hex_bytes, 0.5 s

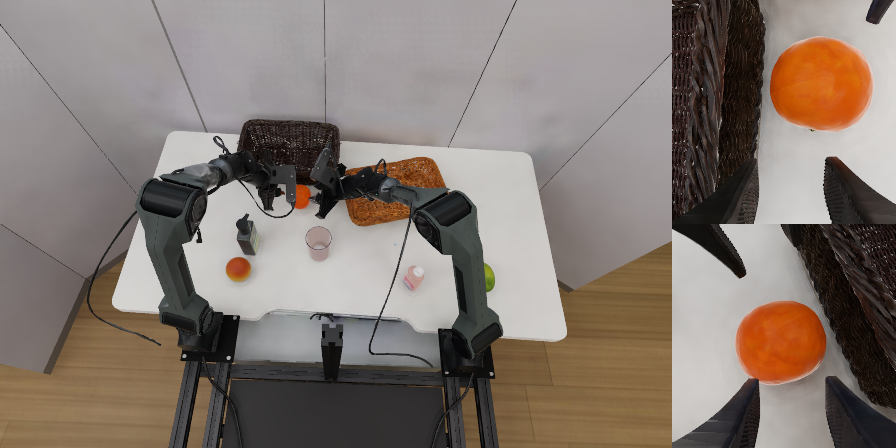R -43 933 582, -60 73 34, 36 -13 92, 36. L -144 926 601, 31 89 33, 5 33 -94, 36. Camera 1021, 1 89 46, 100 -1 0

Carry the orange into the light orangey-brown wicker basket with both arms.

70D7DB9308087FD7F9A387B086796A7E3813862A1A
